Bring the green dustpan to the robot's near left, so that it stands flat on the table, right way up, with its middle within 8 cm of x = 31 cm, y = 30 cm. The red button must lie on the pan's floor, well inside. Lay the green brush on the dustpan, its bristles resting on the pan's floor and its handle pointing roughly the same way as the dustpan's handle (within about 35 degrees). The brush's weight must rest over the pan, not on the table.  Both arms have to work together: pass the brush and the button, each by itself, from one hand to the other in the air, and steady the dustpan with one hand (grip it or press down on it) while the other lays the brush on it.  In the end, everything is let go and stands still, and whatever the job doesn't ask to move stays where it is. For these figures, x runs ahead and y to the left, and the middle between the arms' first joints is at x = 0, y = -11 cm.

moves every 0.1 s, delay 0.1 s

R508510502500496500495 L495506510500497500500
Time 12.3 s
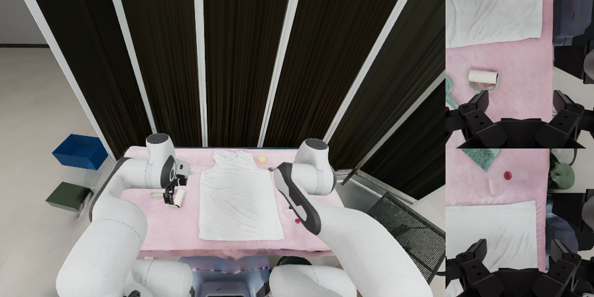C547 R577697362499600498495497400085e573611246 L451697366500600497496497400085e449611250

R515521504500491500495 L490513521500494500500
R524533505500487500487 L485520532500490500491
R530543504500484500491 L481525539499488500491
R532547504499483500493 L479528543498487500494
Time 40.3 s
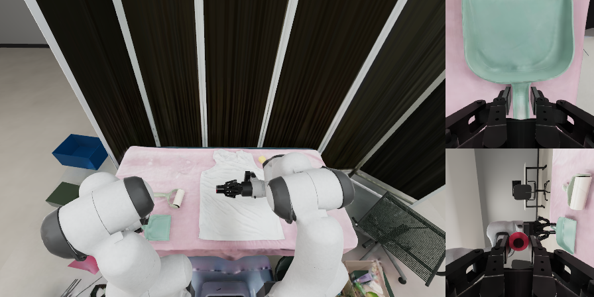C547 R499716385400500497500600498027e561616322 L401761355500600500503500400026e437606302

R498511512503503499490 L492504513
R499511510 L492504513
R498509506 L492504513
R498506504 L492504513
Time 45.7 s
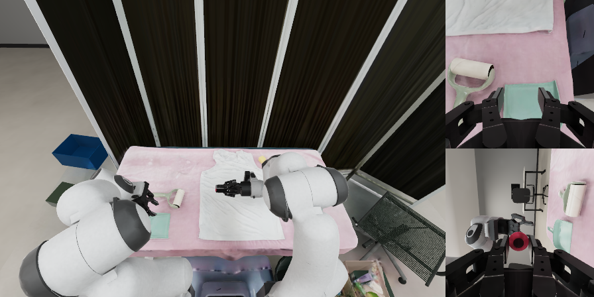C547 R498719388400500499500600500027e559618324 L426732367553585503504502400046e441604285

L540492514498502480500
L536492513498502481500
L538492514498502480500
L539491515499501479500
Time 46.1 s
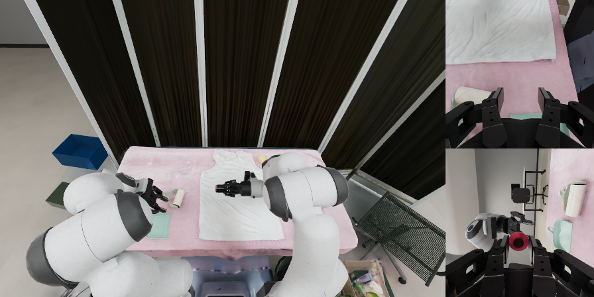C547 R498719388400500499500600500027e559618324 L438730371568573503504501400046e440604291

L535492513499501482500
L537492513499502481500
L540491514498502480500
L536491513498502481500
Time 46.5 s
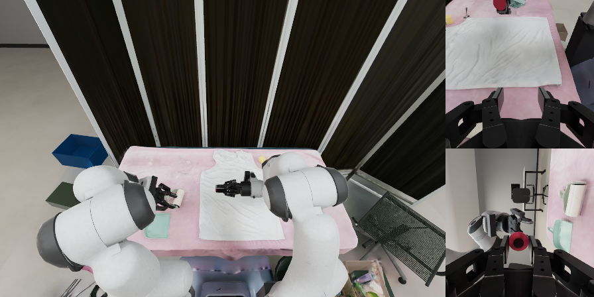C547 R498719388400500499500600500027e559618324 L449727375581559504504501400046e440605298

L538492514498502481500
L540492515499502480500
L537493513499502482500
L539493513499502481500
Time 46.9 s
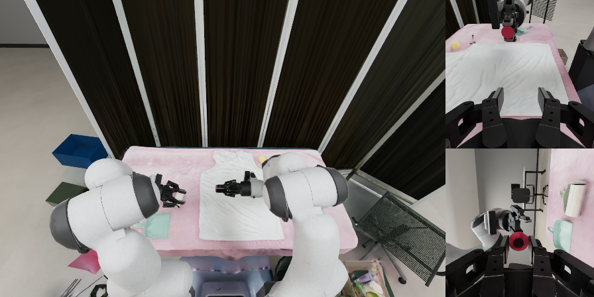C547 R498719388400500499500600500027e559618324 L461724380590542505505501400046e440607307

L541492514499503480500
L537492513499503481500
L536493512498503482500
L533494511498503484500
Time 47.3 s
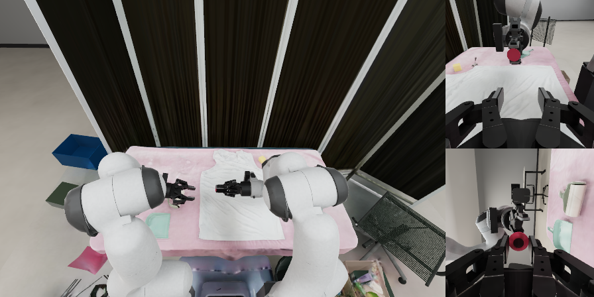C547 R498719388400500499500600500027e559617324 L472722384597525505505501400046e441610315

L529494510499502485500
L525494508499502487500
L520495506499502490500
L516495504499503491500
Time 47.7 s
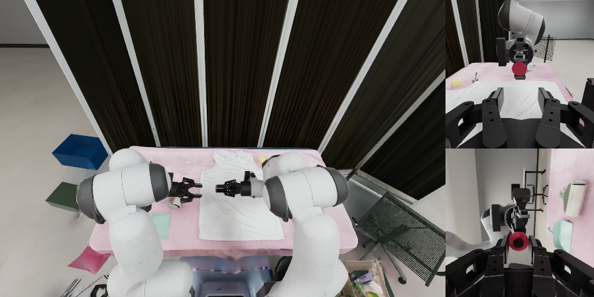C547 R498719388400500499500600500027e559617324 L479721387599513505505501400046e442613322

L514495503499503492500
L513495503499503493500
L513495503499502493500
L512495502499502493500
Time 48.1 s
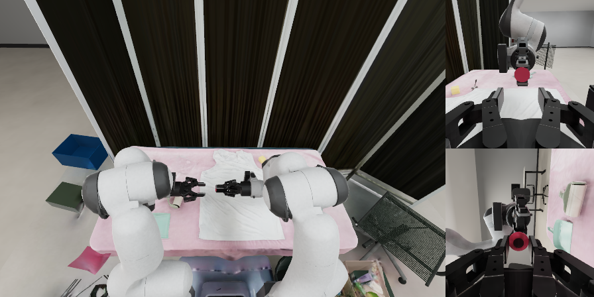C547 R498719388400500499500600500027e559617324 L483720388600507505505501400046e442615326

L512495502499502493500
L510496501499503495500
L508496500499503496500
L505496499499503497500
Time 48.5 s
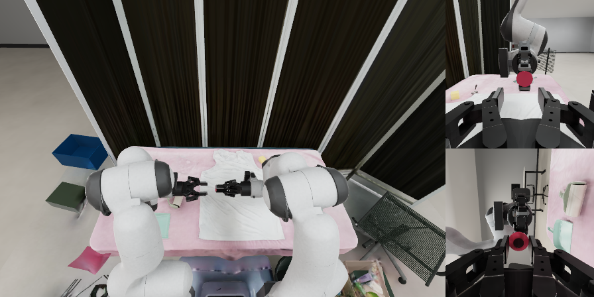C547 R498719388400500499500600500027e559617324 L485720389600503504504501400046e443616327

L504496499499502497500
L503496498498502498500
L503496498498502498500
L503496498498502498500
L503496498498502498500
L503496498498502498500
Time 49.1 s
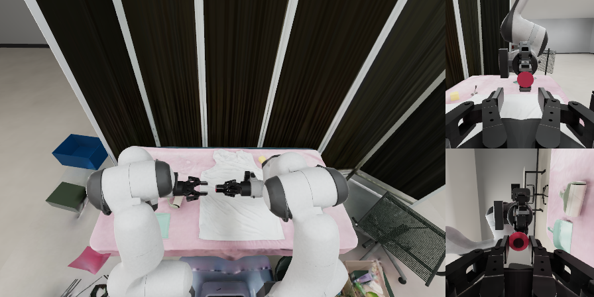C547 R498719388400500499500600500027e559617324 L485720389600502504504501400046e443617328

L503497498498502498500
L502498499
hold
hold
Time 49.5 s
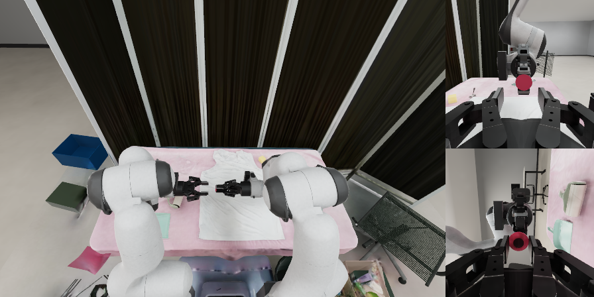C547 R498719388400500499500600500027e559617324 L486719389600501503503501400046e443617328

hold
hold
hold
hold
